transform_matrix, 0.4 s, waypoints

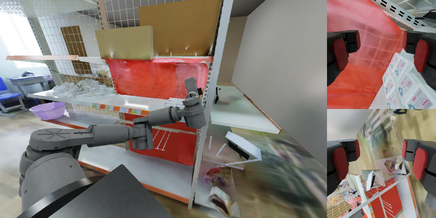R 256 -511 140, 77 -1 -64, -64 4 -77, 106. L 874 376 142, 90 38 -19, -4 -37 -93, 106. Base. Head 40 26. Camera 116 30 376, 68 59 -43, 65 -76 0
right matrix: -0.029 -0.636 0.771 0.256 -0.999 0.036 -0.008 -0.511 -0.023 -0.771 -0.637 0.140; gripper: 0.106
left matrix: 0.428 -0.040 0.903 0.874 -0.845 -0.372 0.384 0.376 0.321 -0.927 -0.193 0.142; gripper: 0.106
base: 0.000 0.000 0.000
head: 0.699 0.450

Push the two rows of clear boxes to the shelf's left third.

right matrix: -0.030 -0.636 0.771 0.256 -0.999 0.037 -0.008 -0.511 -0.023 -0.771 -0.637 0.140
left matrix: 0.417 -0.056 0.907 0.943 -0.906 -0.103 0.410 0.409 0.070 -0.993 -0.094 0.114
